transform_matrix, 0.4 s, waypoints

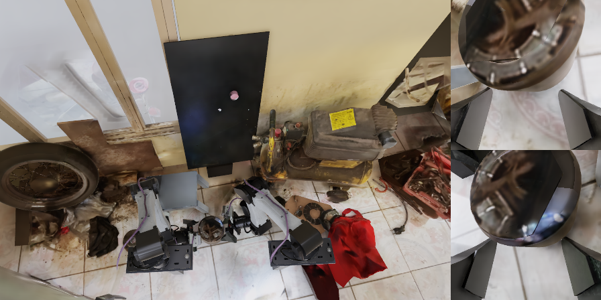R 160 17 62, -5 89 -45, 93 -12 -34, 86. L 161 142 50, 24 -84 -49, -93 -6 -36, 86. Camera -112 34 1413, 46 -3 -89, -4 -100 1
right matrix: 0.354 0.934 -0.051 0.160 0.435 -0.116 0.893 0.017 0.828 -0.338 -0.447 0.062; gripper: 0.086
left matrix: -0.273 -0.932 0.239 0.161 -0.542 -0.056 -0.838 0.142 0.795 -0.358 -0.490 0.050; gripper: 0.086

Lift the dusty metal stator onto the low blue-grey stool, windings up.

right matrix: 0.361 0.933 0.003 0.156 0.468 -0.184 0.864 0.018 0.806 -0.311 -0.503 0.050; gripper: 0.087
left matrix: -0.317 -0.930 0.188 0.166 -0.518 0.003 -0.855 0.134 0.795 -0.369 -0.482 0.046; gripper: 0.087
